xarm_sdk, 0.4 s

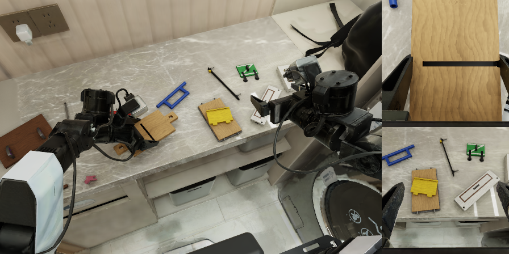R 362 -283 231, 89 2 -46, 2 -100 1, 101. L 464 19 56, 23 -65 -72, -94 -33 1, 90. Camera 81 10 675, 49 -16 -85, -31 -95 0
right.set_servo_cartesian([362.2, -283.2, 231.1, 179.3, -62.9, 1.9])
right.set_gripper_position(850)
left.set_servo_cartesian([464.0, 19.0, 56.2, 179.4, -43.7, -70.0])
left.set_gripper_position(757)

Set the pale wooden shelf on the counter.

right.set_servo_cartesian([362.1, -283.3, 231.0, 179.2, -62.8, 1.9])
left.set_servo_cartesian([436.2, 31.5, 57.5, 180.0, -44.6, -81.9])
left.set_gripper_position(410)
